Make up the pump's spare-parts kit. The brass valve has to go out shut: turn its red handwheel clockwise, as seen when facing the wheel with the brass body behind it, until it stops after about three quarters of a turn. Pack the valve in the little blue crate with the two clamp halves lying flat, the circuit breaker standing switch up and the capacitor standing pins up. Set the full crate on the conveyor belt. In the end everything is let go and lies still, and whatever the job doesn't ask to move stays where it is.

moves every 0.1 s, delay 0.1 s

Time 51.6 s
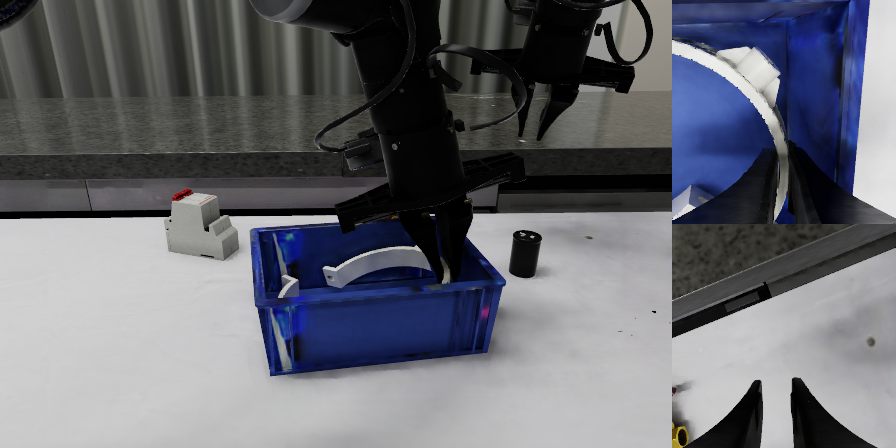C522 R556529389506590542594510466012 L523551346525596507596474510006

L500505501
L500505501
L500504501500500501514
L500503501500500500510
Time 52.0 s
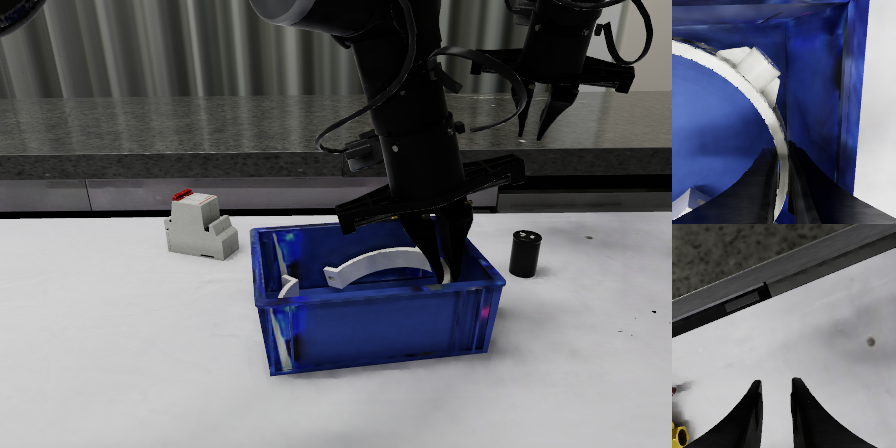C522 R556529389506590542594510466012 L523551346525597507596474509007

L500501500500500500506
hold
hold
hold
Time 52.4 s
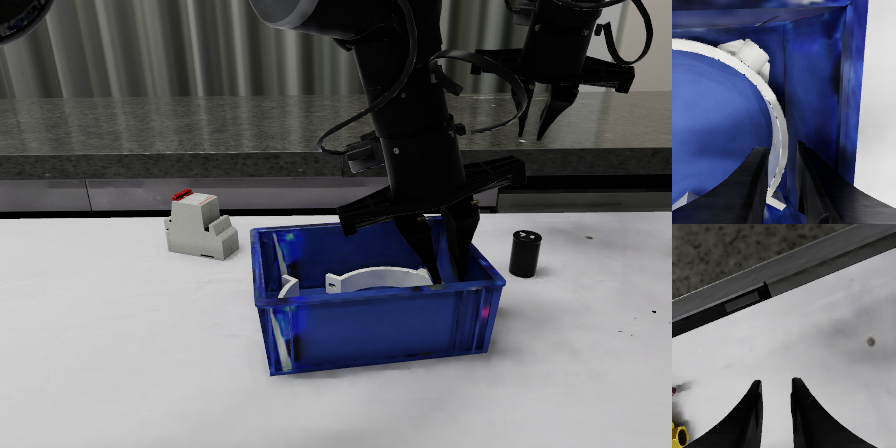C522 R556529389506590542594510466012 L523552347525596507596474509015

hold
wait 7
L500492500501500499500
L499485500
L496471504503498497500
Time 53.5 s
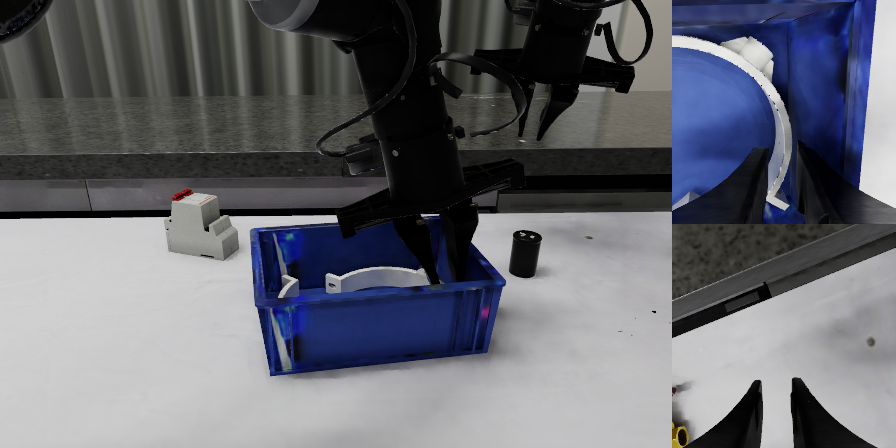C522 R556529389506590542594510466012 L523552346525597507596474509015

L492458509505496495500
L477455523506492494500
L463458537506488494500
R492503499499498500540 L451470551505485495500
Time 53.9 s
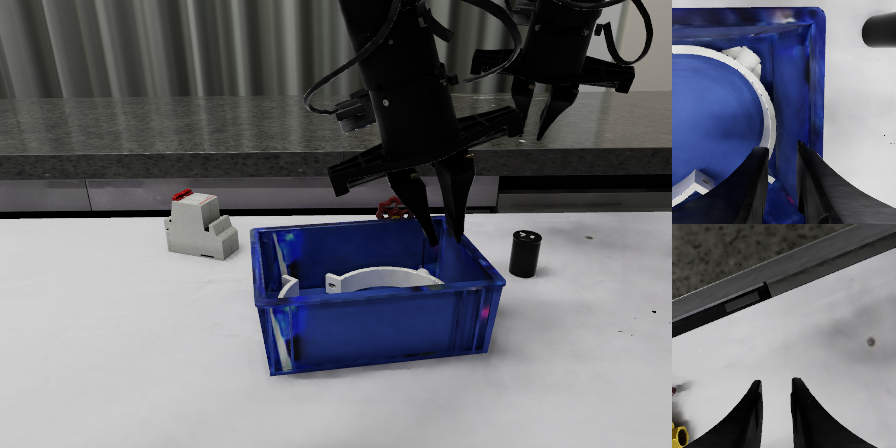C522 R556529389506590542594510466012 L521540349529595512595469510015

R484507497498496500540 L446480557505483496500
R464515493495492499528 L446489557504483496500
R447523489493489498508 L447491557505484496500
R433531486491486497500 L448491558507484496500
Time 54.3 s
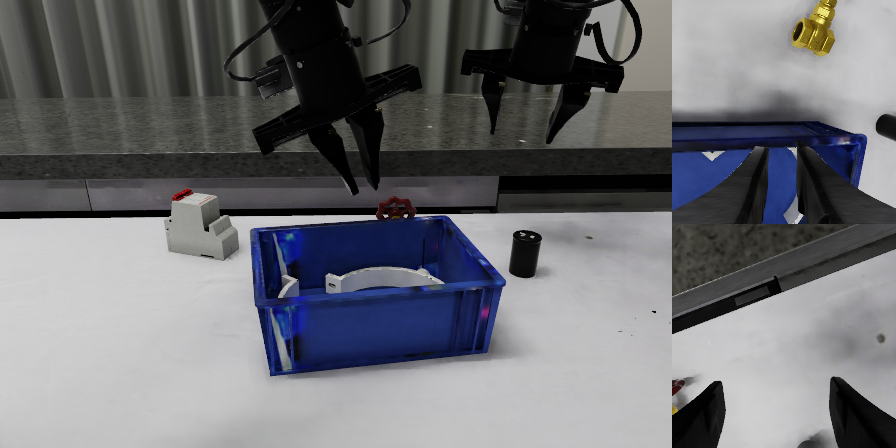C522 R550530389505591542595509469053 L503535366529593521591466525015

R428536484490485497500 L448495559507485496500
R435534485491486496500 L448497559508485496500
R442531486492488497500 L447497559509486496500
R457525488494491497500 L452496554510487496500
